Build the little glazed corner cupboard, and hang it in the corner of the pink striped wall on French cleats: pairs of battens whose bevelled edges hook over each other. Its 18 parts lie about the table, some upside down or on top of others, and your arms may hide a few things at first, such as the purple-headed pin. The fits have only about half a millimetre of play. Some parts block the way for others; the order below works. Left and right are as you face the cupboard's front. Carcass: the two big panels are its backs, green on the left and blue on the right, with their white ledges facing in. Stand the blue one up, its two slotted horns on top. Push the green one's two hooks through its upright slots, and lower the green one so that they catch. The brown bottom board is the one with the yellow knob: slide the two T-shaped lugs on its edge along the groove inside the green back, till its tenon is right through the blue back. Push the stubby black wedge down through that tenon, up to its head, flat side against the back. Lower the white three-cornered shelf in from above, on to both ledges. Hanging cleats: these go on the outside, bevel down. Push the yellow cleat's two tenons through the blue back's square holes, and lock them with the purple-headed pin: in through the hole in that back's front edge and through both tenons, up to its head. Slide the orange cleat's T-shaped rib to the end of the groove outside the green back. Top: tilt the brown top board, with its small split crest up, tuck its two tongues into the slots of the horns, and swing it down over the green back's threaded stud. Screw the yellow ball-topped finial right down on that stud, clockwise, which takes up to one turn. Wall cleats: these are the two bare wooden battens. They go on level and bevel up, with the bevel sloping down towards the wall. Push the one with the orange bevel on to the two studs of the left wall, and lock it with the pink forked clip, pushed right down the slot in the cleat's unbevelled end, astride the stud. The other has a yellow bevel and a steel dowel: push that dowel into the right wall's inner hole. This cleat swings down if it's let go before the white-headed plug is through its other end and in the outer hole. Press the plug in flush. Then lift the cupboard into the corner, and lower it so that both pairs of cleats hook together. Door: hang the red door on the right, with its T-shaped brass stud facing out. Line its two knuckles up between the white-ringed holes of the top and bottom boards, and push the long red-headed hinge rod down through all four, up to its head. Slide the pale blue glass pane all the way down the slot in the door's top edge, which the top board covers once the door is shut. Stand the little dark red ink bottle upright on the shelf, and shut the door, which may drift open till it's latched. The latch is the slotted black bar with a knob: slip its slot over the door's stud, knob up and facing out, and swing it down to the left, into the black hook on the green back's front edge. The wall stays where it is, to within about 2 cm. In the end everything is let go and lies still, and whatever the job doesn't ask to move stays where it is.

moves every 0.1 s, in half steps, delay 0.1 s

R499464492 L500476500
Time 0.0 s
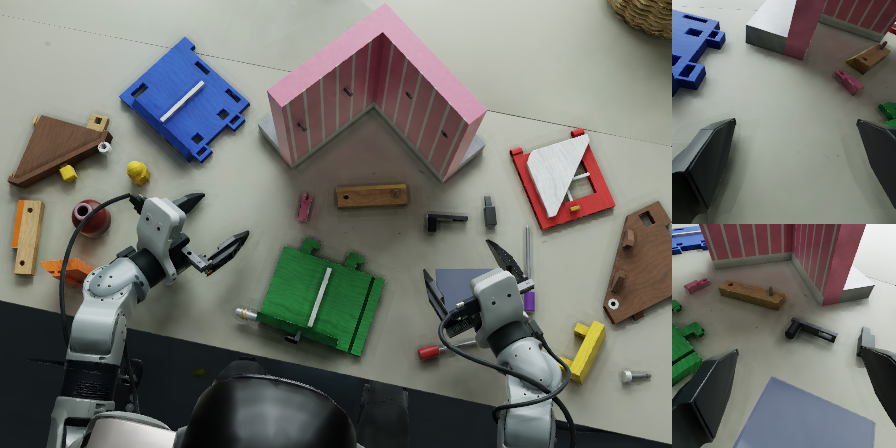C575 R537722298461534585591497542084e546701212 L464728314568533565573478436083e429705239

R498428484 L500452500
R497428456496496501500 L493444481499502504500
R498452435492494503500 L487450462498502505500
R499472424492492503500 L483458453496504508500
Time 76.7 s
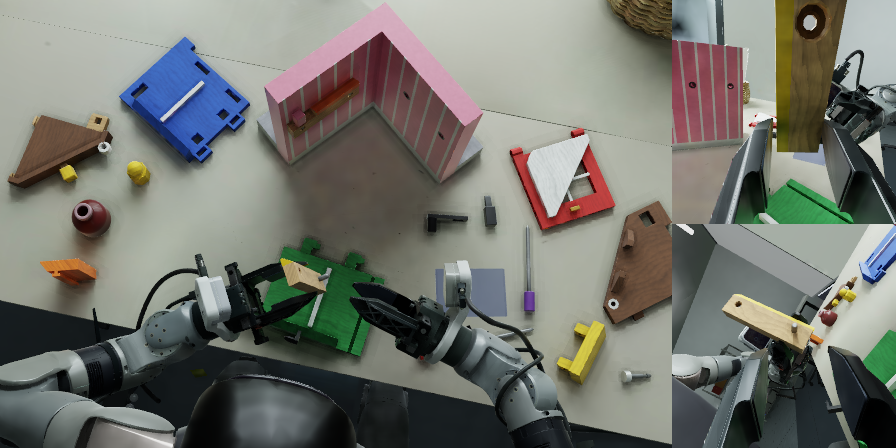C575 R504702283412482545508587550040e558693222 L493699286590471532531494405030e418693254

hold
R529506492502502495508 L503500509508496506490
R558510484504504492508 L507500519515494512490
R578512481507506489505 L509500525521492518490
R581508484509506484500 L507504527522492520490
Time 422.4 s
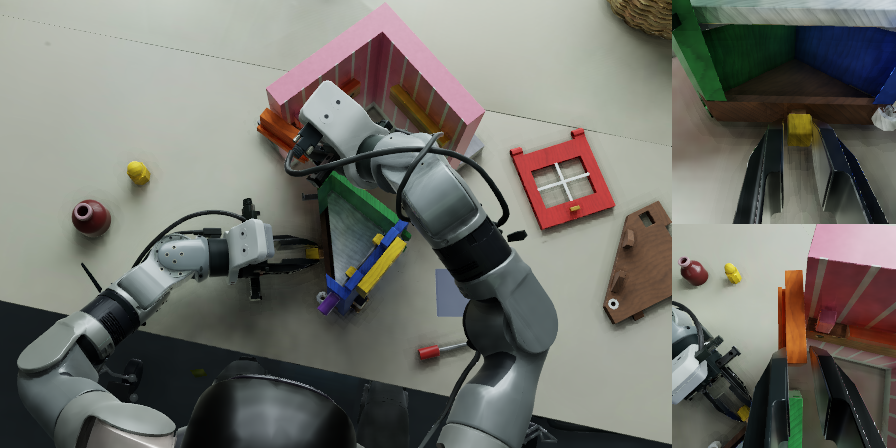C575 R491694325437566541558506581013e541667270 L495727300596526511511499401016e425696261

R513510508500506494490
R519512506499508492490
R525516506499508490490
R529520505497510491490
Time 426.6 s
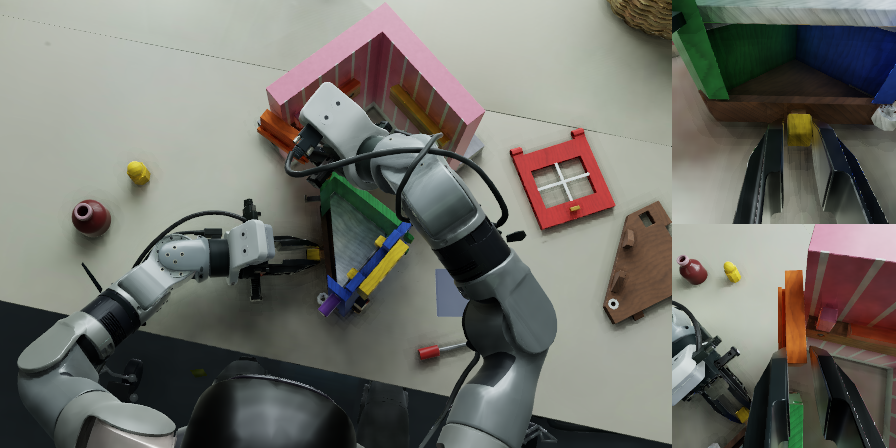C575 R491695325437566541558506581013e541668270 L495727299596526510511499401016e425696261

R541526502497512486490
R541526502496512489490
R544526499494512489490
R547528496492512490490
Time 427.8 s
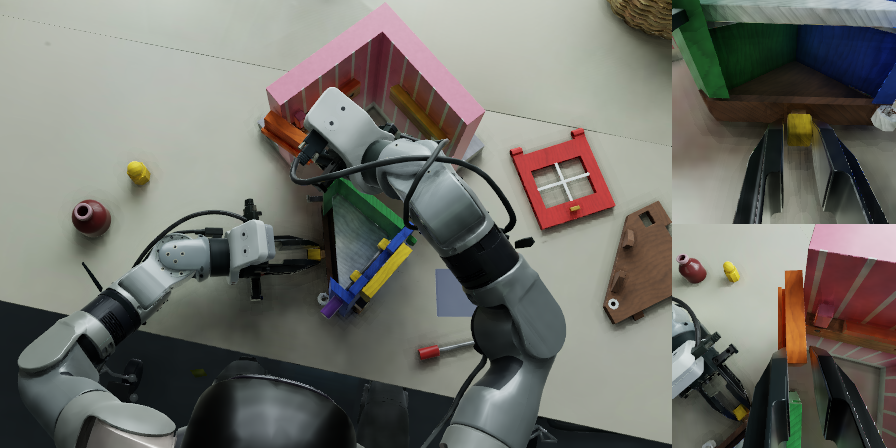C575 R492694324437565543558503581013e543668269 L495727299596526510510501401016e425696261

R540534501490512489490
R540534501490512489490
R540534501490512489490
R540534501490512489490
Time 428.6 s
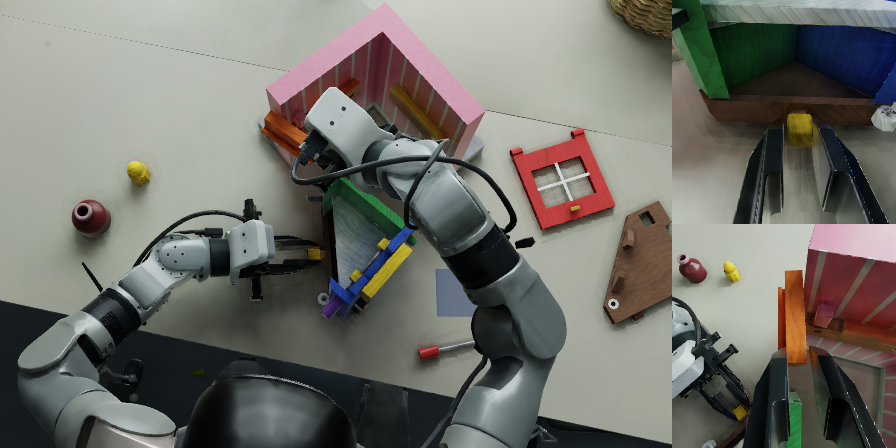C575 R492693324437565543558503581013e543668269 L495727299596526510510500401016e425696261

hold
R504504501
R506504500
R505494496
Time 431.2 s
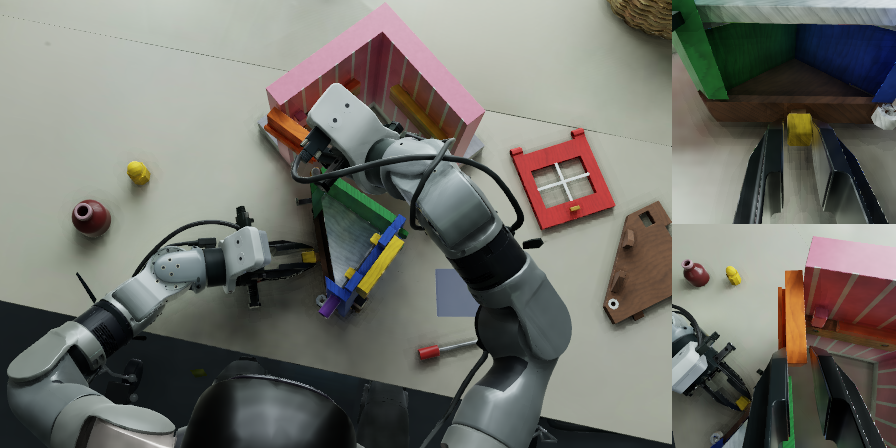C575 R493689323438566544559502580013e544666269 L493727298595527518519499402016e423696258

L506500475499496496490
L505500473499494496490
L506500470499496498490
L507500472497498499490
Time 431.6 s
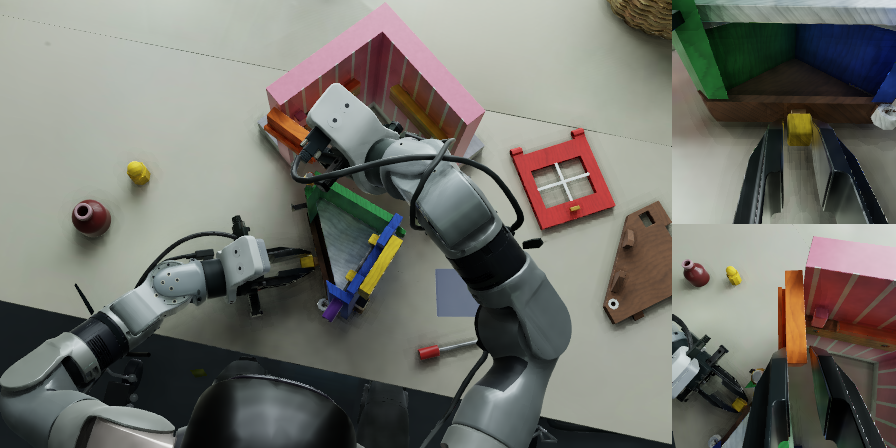C575 R493689323438566544559502580013e544666269 L493727297593526524525499403016e421695255

L508500476
L510500480497506497490
L508500480497506497490
L508500480497506497490
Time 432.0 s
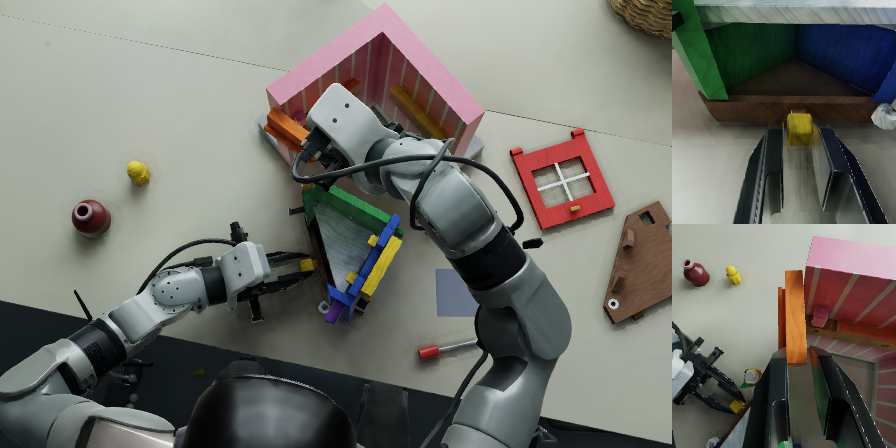C575 R493689323438566544559502580013e544666269 L493727296593526527528500404016e420695254

L509500482497506497490
L508500487
L507500489
L504500492
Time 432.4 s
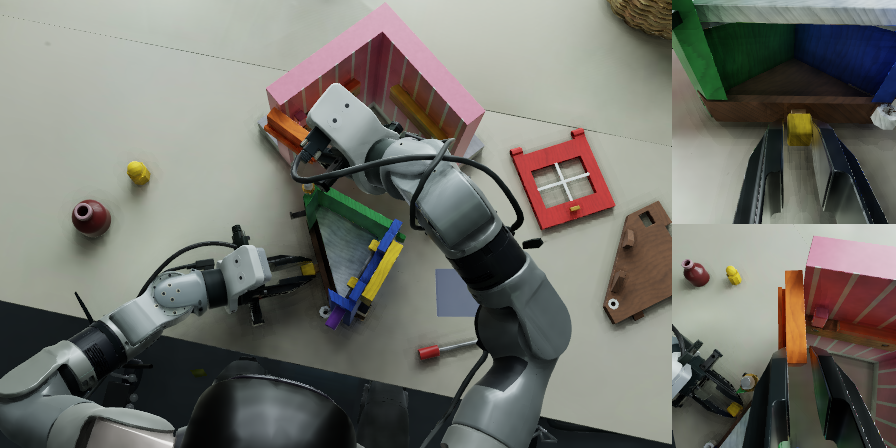C575 R493689323438566544559502580013e544666269 L493727295593526525526499404016e420695254

L502500495
hold
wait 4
R502510495496494495490
R503522490495488491490
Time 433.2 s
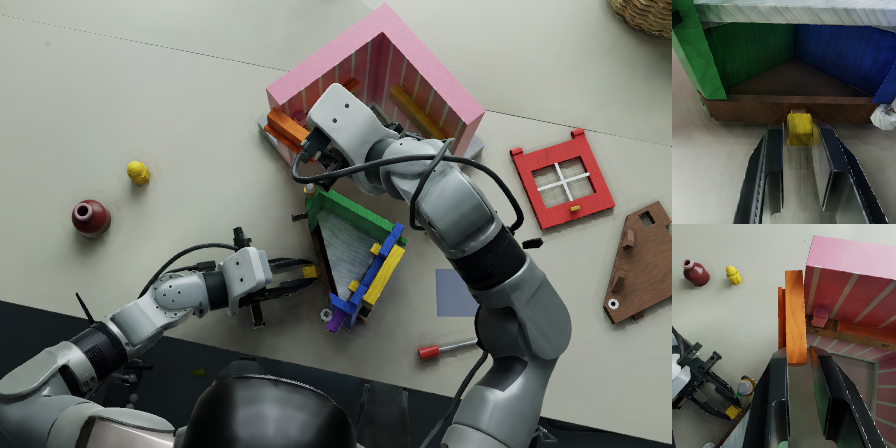C575 R493690323439566542559503581013e544666269 L494727294594526524525498403016e420695253

R504526492496486489490
R504524494499486490490
R503520497500490494490
R502516499
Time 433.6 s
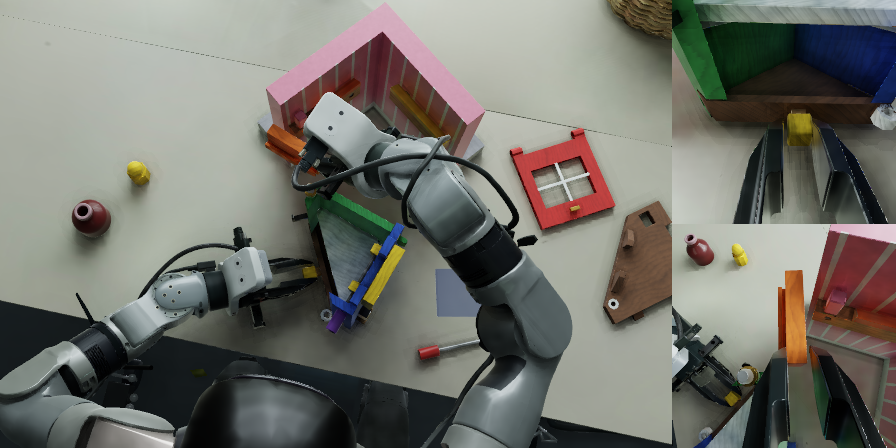C575 R494694321439571536553503585013e544665269 L494727294594525524525498403016e420696253

R501512502
R502514499
R500514500
R499514498
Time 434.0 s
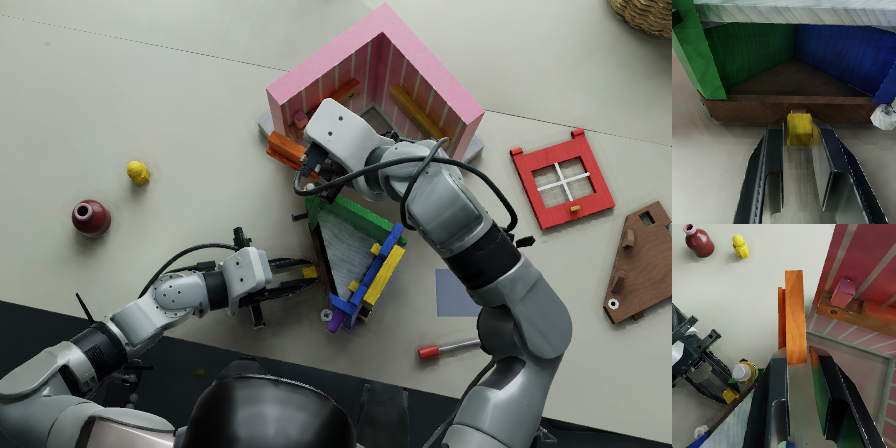C575 R493697320439571534551503586013e544667269 L494727294594525524525498403016e420696253

R501508502
hold
hold
hold
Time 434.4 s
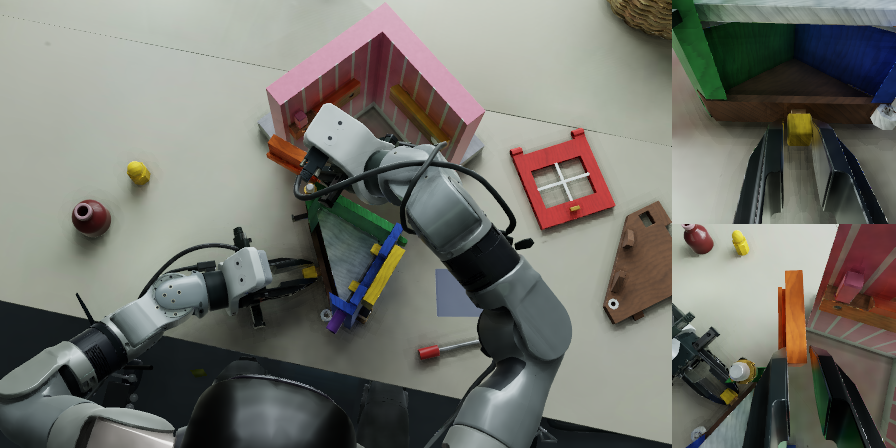C575 R493698320439571534551503586013e544668269 L494727294594525524525498403016e420696253

hold
R497498499
R494496496
R493496492
R492494488
R495496491
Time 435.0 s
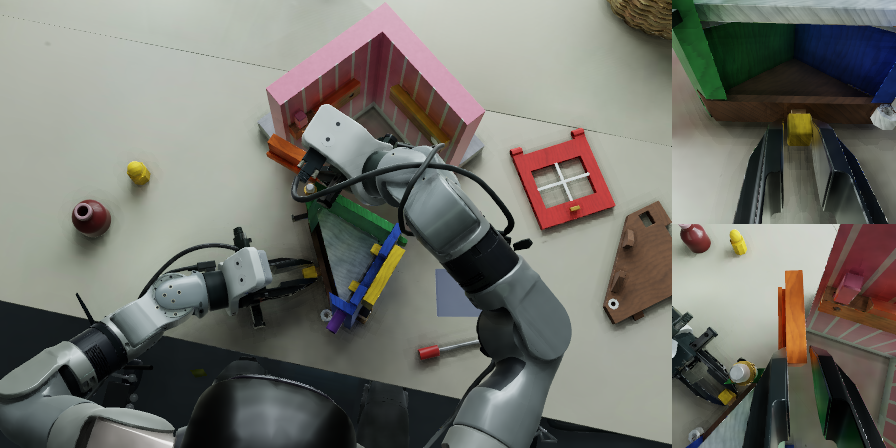C575 R493698320440571536552501586013e544668269 L494727294594525524525498403016e420696253

R495496493
hold
hold
hold
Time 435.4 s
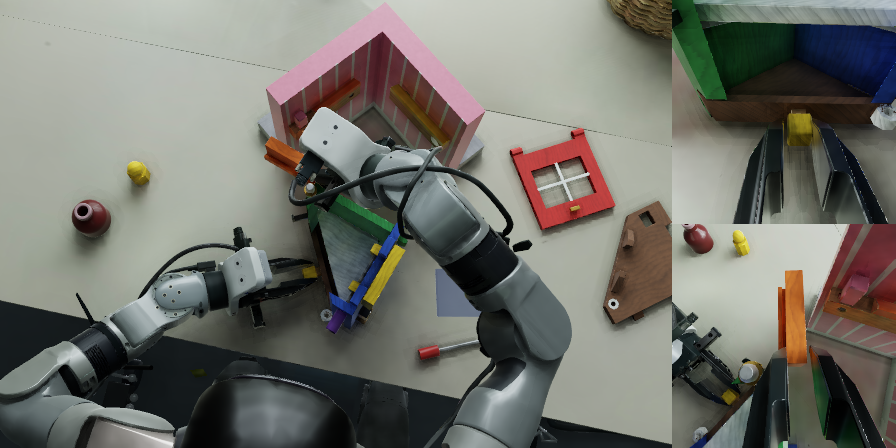C575 R493698319440571536551501586013e544668269 L494727294594525524525498403016e420696253

hold
hold
hold
hold
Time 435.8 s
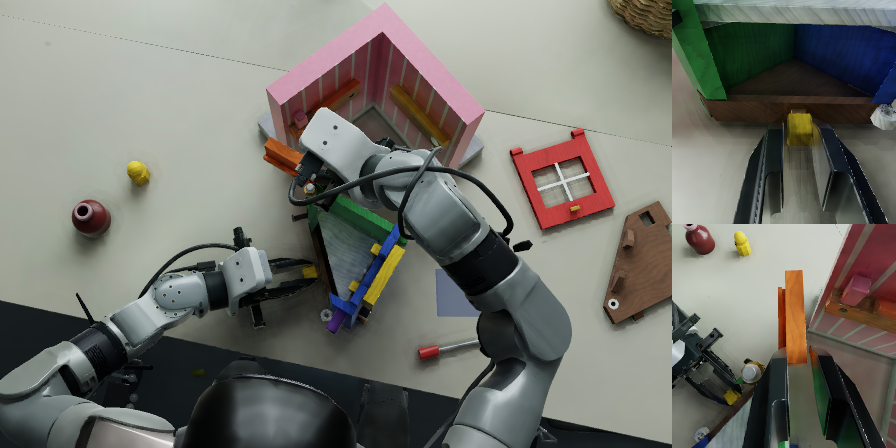C575 R493698319439571535551501586013e544668269 L494727294594525524525498403016e420696253

hold
R499500498
R498498494
R497498497
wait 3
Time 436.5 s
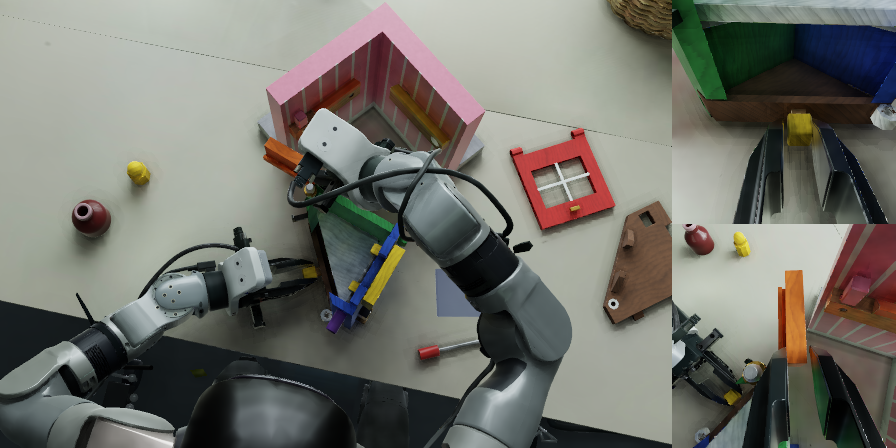C575 R493697319440571536552501585013e544668269 L494727294594525524525498403016e420696253

R499500498496498501490
R499500496494498502490
hold
hold
hold
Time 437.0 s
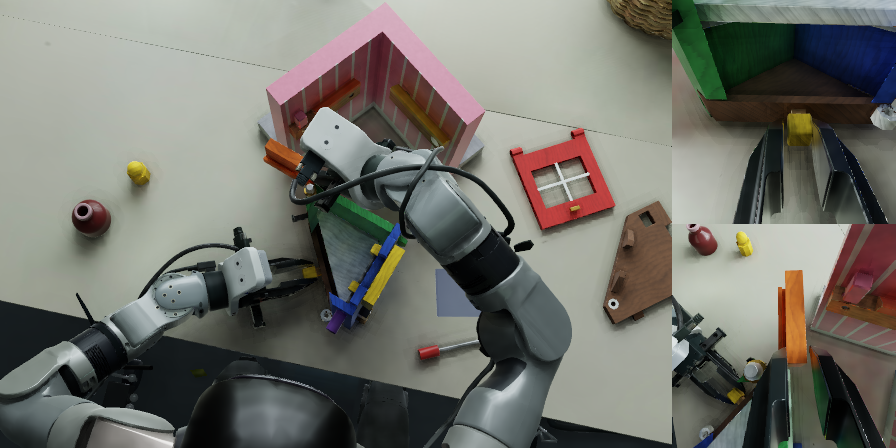C575 R493698318439571534552504585013e544668269 L494727294594525524525498403016e420696253

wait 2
R499498498
R503498497
R505498496
R507500495
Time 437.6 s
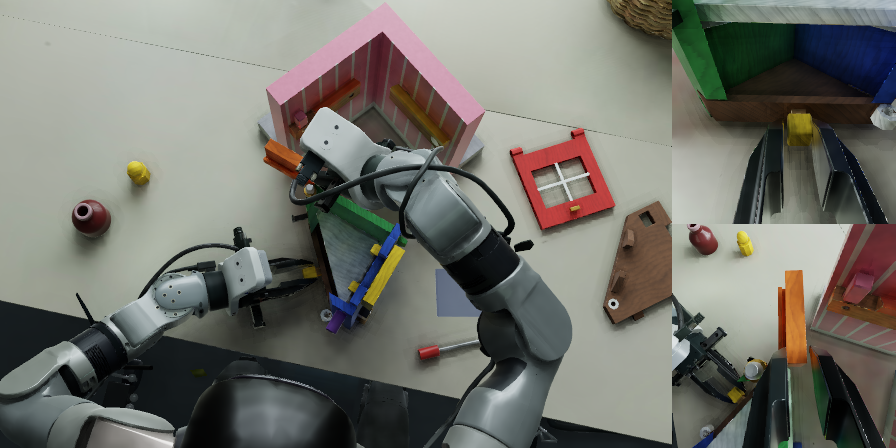C575 R493697318439571534551503586013e544668269 L494727294594525524525498403016e420696253

R509500495
R509502495
R511502494
R509502497
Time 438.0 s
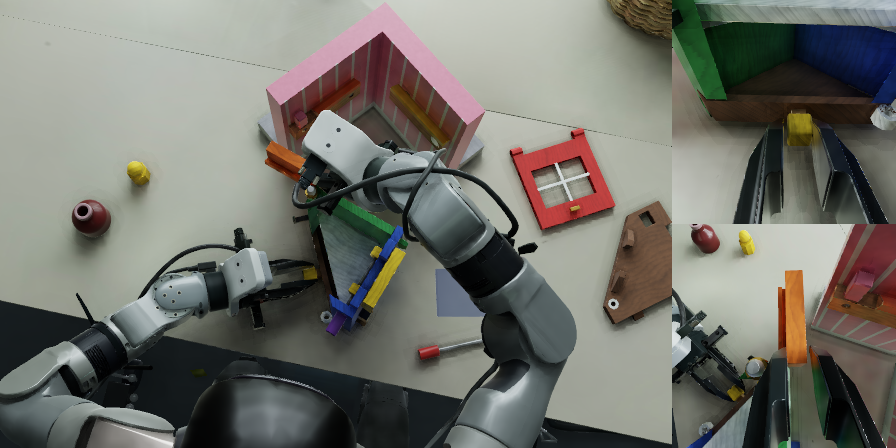C575 R493697318439571534551503586013e545668268 L494727293594525523524498403016e420696253

R508502497 L499500504
R506502500 L499500504
R506502500 L499500504
R506502500
R506502500
R506502500
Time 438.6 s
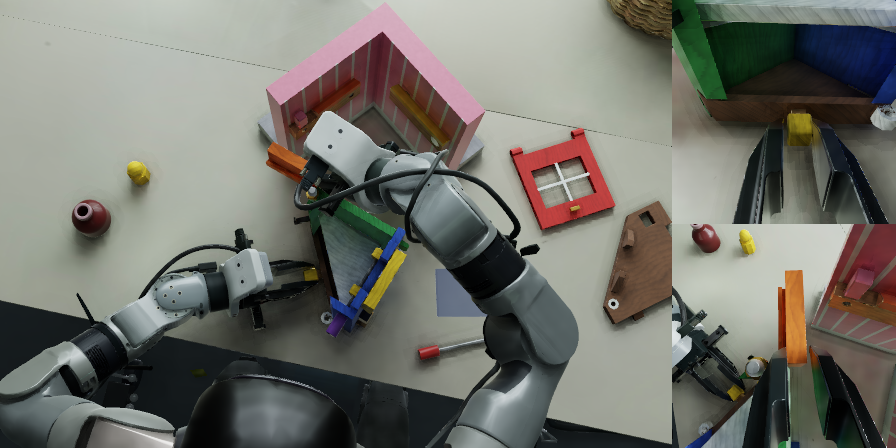C575 R494697317438571534551503586013e546668268 L494727293594525523524498403016e420696253

R504502501
R504502501
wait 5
R503504501
R503504501
R503504501
R502506499
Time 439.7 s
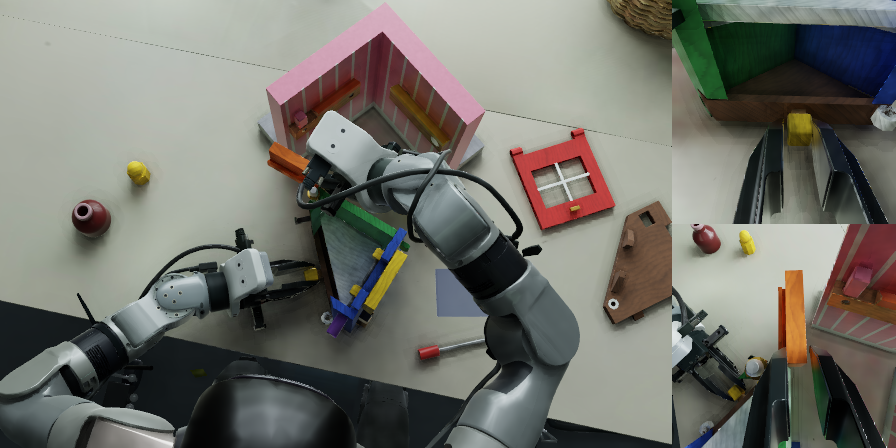C575 R494697317438571534551504586013e546668268 L494727293594525523524498403016e420696253

R502506499
R502506499
R499504498
R495500498
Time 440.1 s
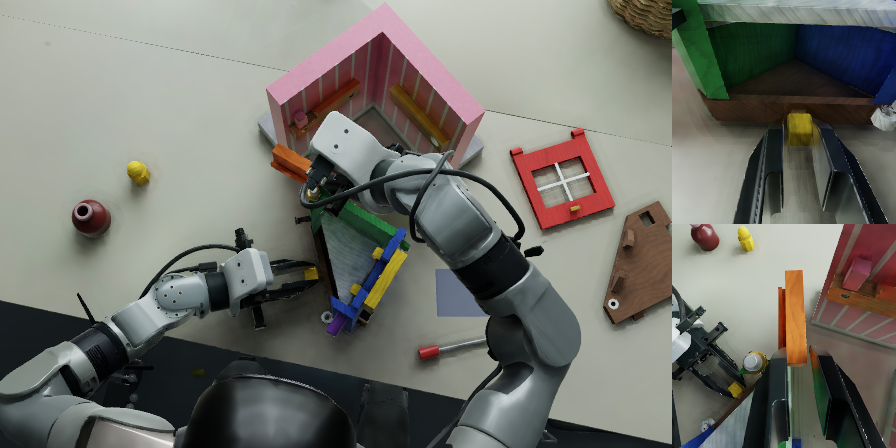C575 R495698317438571533551505586013e546668267 L494727293594525523524498403016e420696253

R495500498
hold
R498500501
R500500500
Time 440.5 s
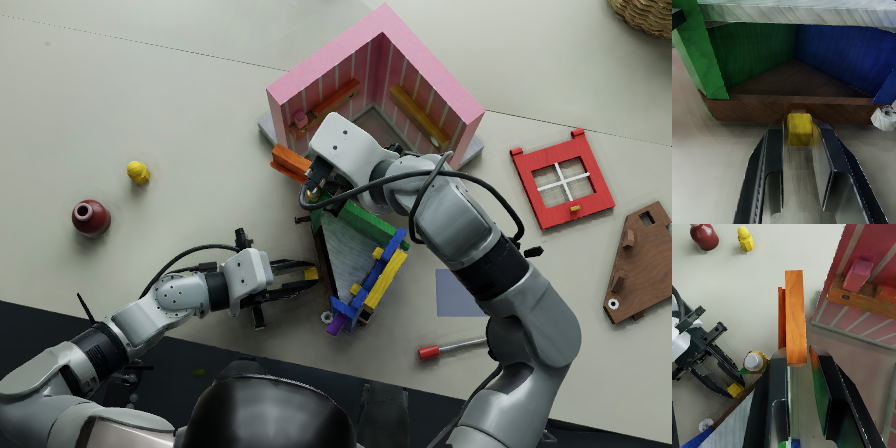C575 R495698317438571534551504586013e547668267 L494727293594525523524498403016e420696253

R497500499
R497500499
hold
R503500497
R507500495
R512498492
R516498492502502499490
R519500489
R521498488
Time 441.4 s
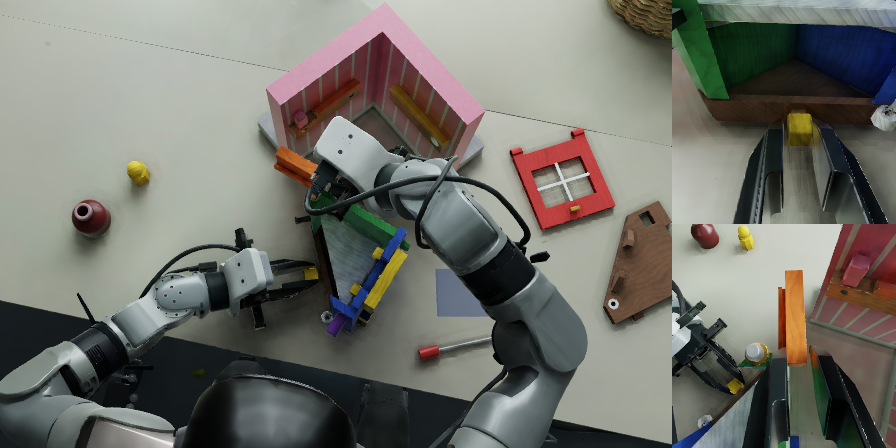C575 R496697316438571535551502586013e548669266 L494727293594525523524498403016e420696253

R523498486
R521498486
R516498490
R514498491
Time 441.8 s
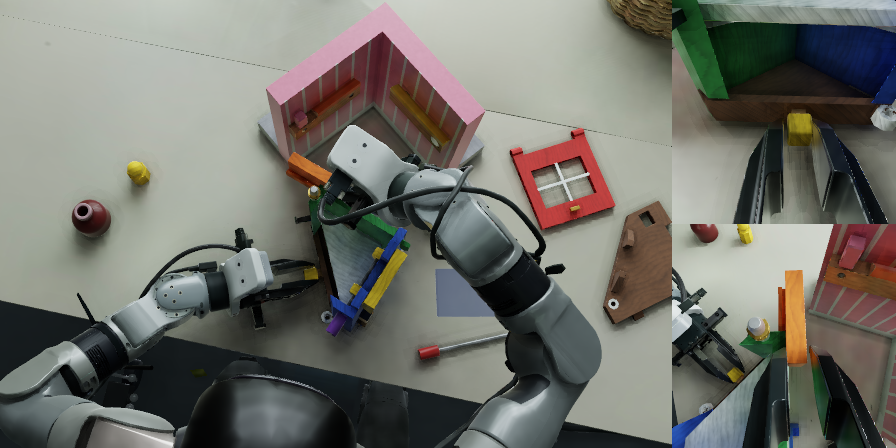C575 R500697314439571535552502586013e551669264 L494727293594525523524498403016e420696253

R514498491
R514498491
R512498492
R512498492
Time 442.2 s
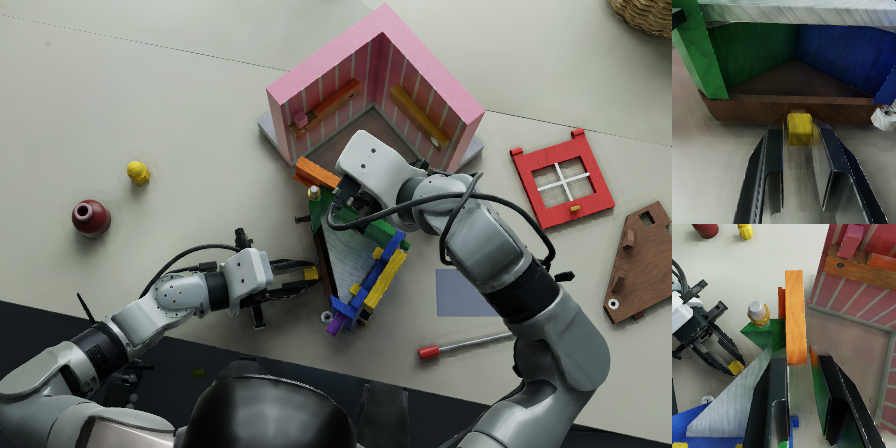C575 R502697313439571535552502586013e553669262 L494727293594525523524498403016e420696253

R509498495
R505498496
hold
hold
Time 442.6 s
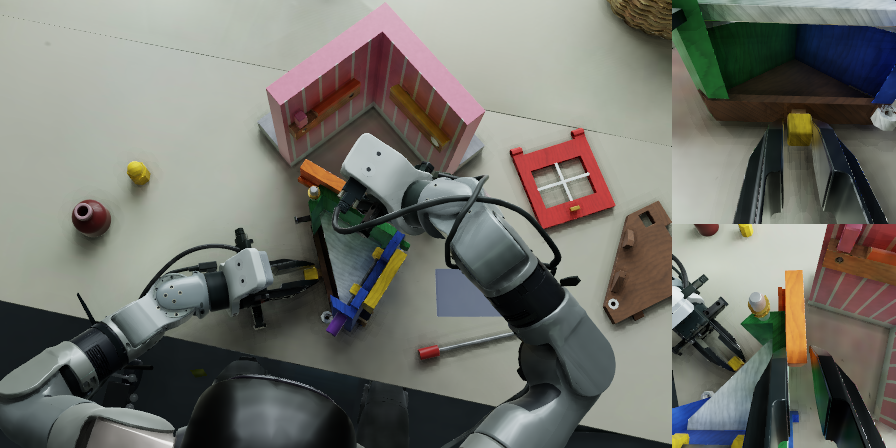C575 R503697312439571535552502586013e554669261 L494727293594525523524498403016e420696253

R511498494
R519498489501502502490
R526498484
R528498482
R529498481
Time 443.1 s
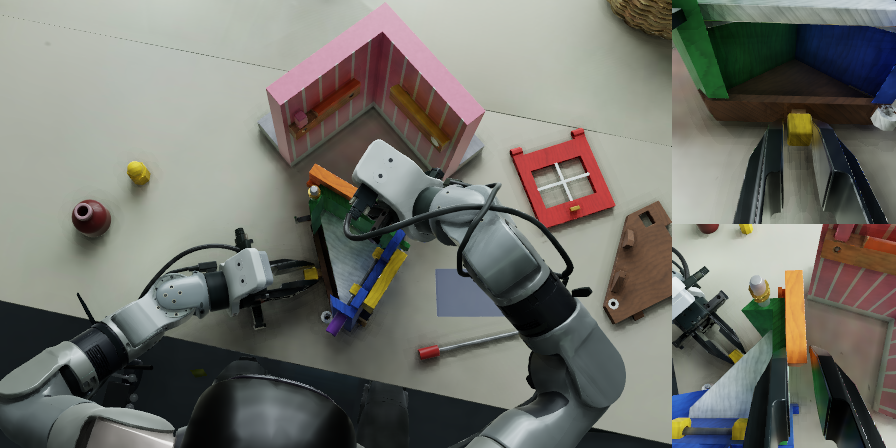C575 R507697310439570536552502585013e557669258 L494727293594525523524498403016e420696253

R528498482
R517498488
R516498490
R514498491
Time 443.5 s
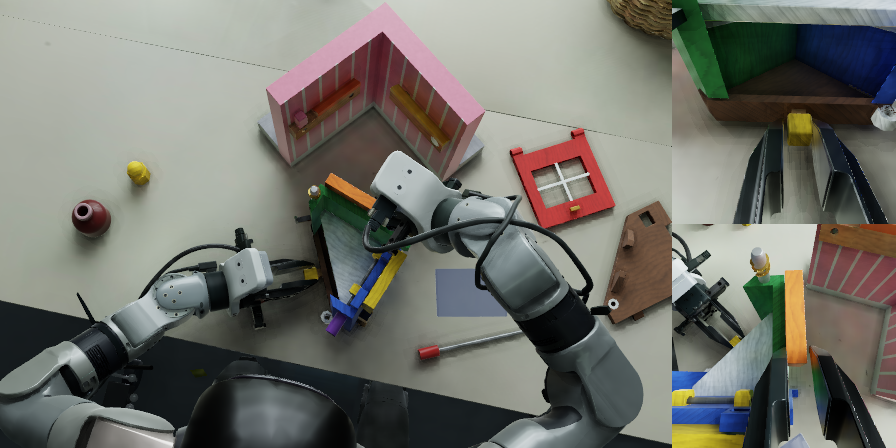C575 R511697307439570536553502585013e560669255 L494727293594525523524498403016e420696253

R514498491
R512496492
R512496492
R512496492
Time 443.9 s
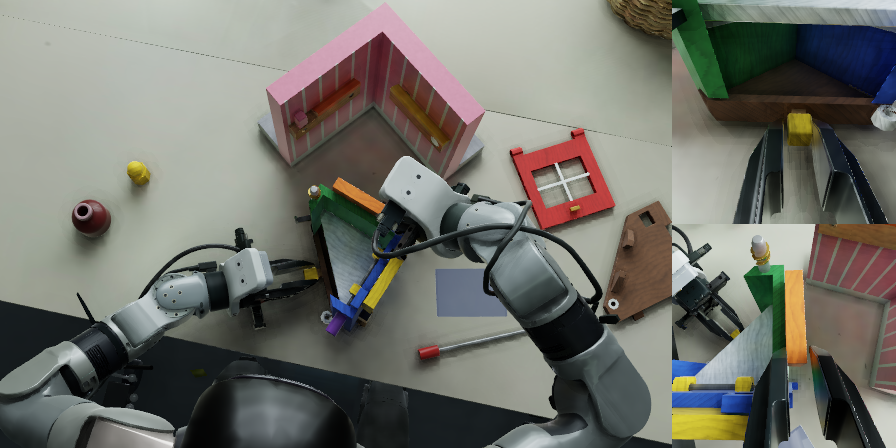C575 R513697306439571536553502585013e561669253 L494727293594525523524498403016e420696253

R510496492
R509496495
R507496495
R505498496
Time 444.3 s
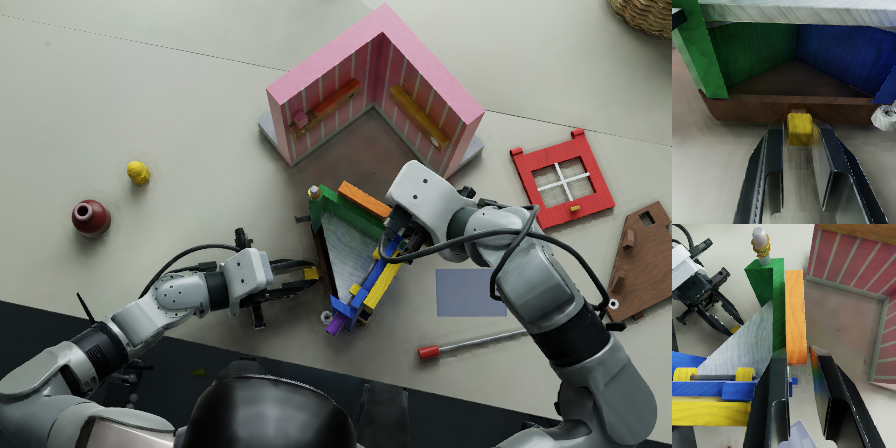C575 R514697305439570536553502585013e562668251 L494727293594525523524498403016e420696253

R505498496
R505498496
R506498498
R504496499
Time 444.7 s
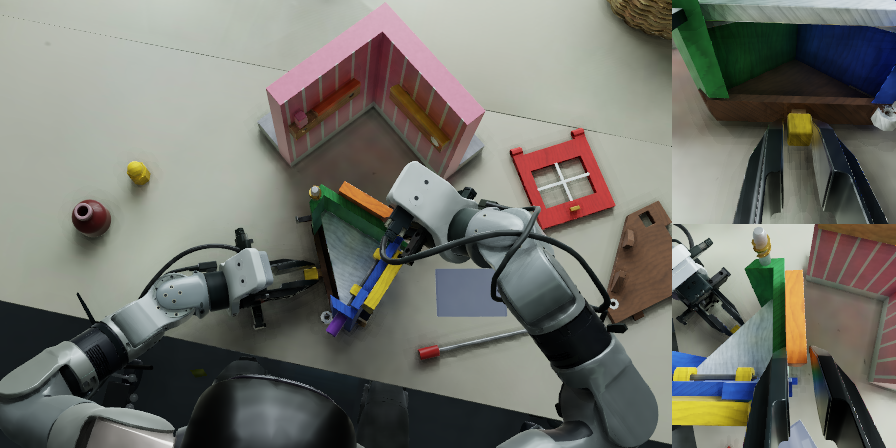C575 R514697305439570536552502585013e562668251 L494727293594525523524499403016e420696253

R504498499
hold
hold
hold
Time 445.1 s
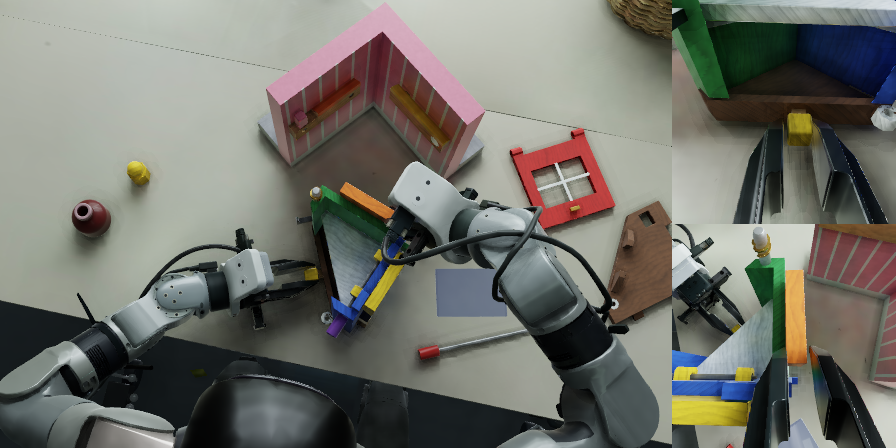C575 R514697305438570536552502585013e562668251 L494727293594525523524499403016e420696253

hold
R500498500502502499514
R501498502502502499510
R499498503502500499507
R495500504
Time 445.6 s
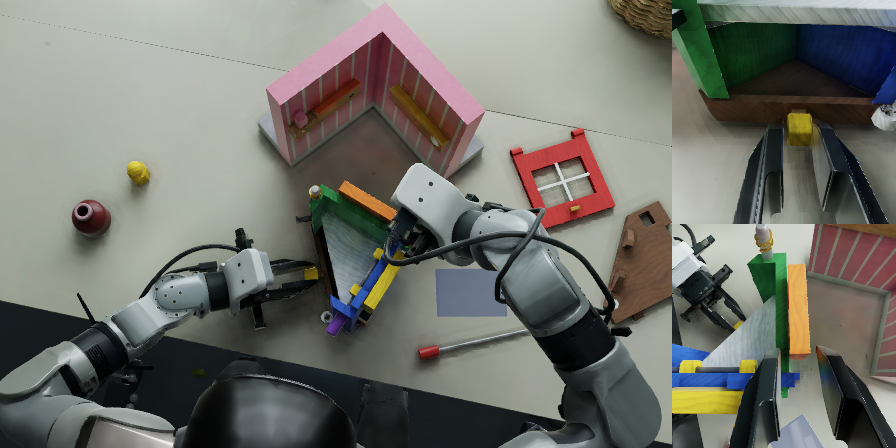C575 R515697304439571535553503585023e563668250 L494727293594525523524499403016e420696253

R497500503
R497500503
hold
hold
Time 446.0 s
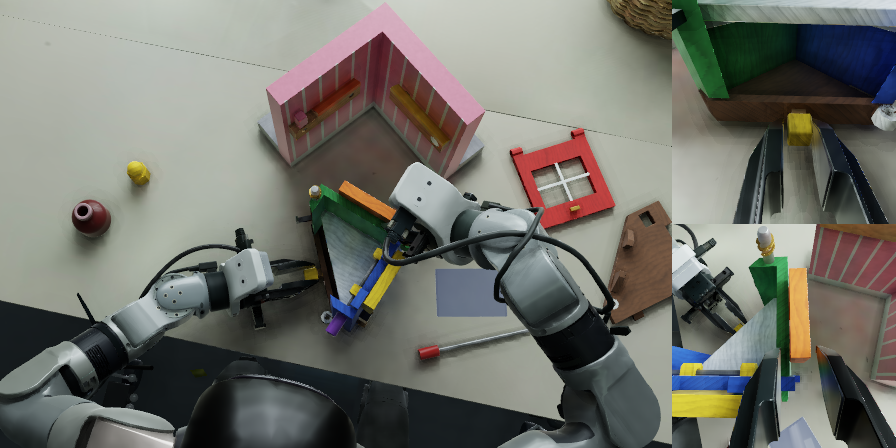C575 R514697304438570535552503585023e563668250 L494727293594525523524499403016e420696253

R513488493
R526476484499500498500
R535464479
R532456478
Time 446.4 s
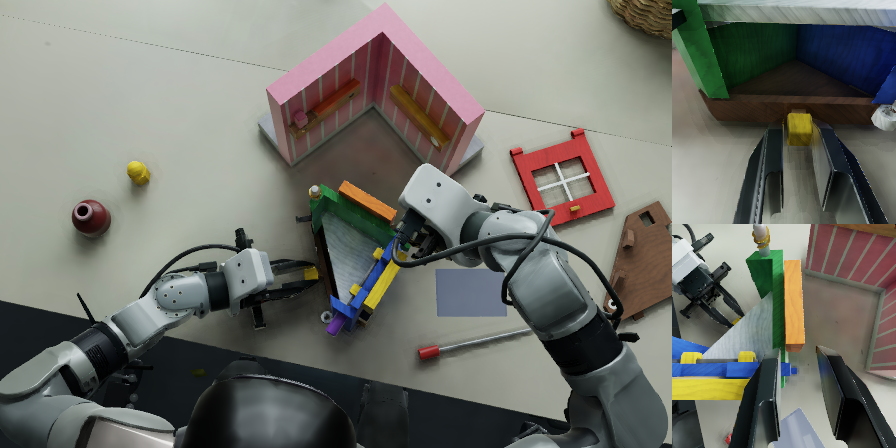C575 R518695303440571536553502585023e564666249 L494727293594525523524499403016e420696253

R518470485
R508486493
R499496498
hold
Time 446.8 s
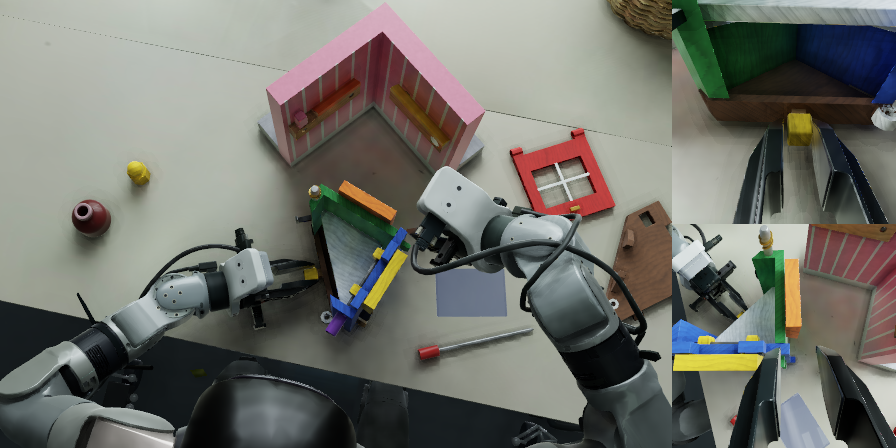C575 R521691301440571536553502585023e565663246 L494727293594525523524499403016e420696253

hold
hold
L500500500500500500535
L500500500500500500535
L503494497501502497529
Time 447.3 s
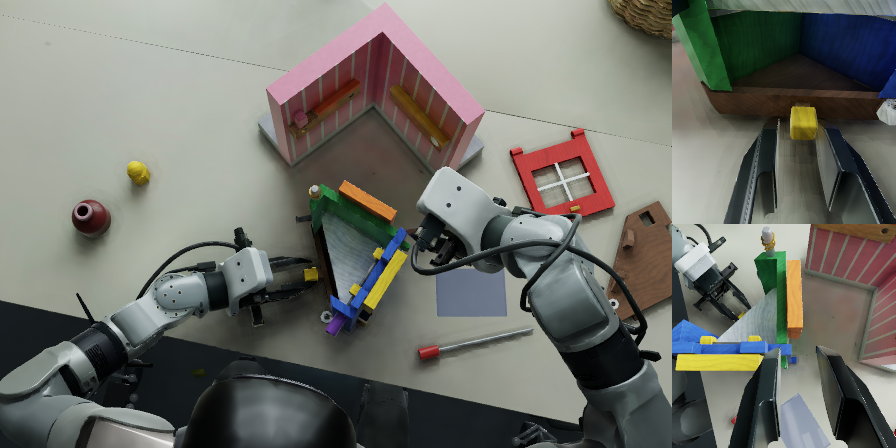C575 R521691301439571536552502585023e565663246 L493729294593528524526498403031e420696253

L511484494504504494509
L509486495504504494500
L505490496
L503496497
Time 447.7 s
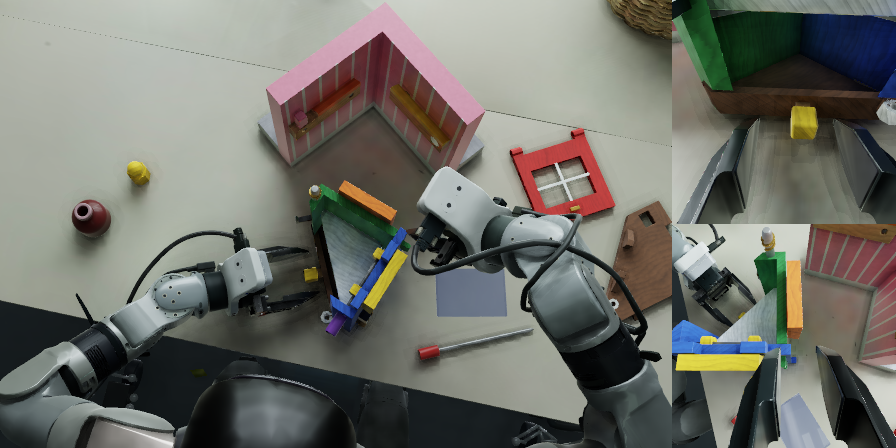C575 R521691301439571536552502585023e565663246 L494728294594526524525499403050e420695253

hold
hold
L486496496
L473492495
L468490494
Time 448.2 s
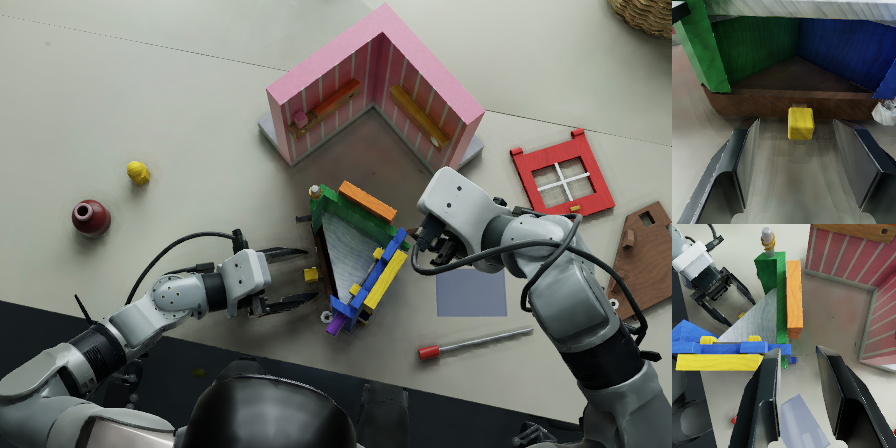C575 R521691301439571536552502585023e565663246 L492728293594526524525499403050e420695253

L480490498
L485490499
L482492498
L480494498
